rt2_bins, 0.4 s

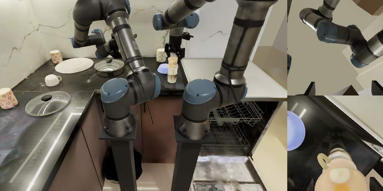R 450 -111 144, 0 1 -100, -76 -65 0, 87. L 450 149 330, -28 -79 55, 60 -59 -54, 87. Camera -560 5 579, 82 7 -57, 7 -100 -3

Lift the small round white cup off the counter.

0 128 128 146 127 128 128 0 128 128 128 128 128 128 0
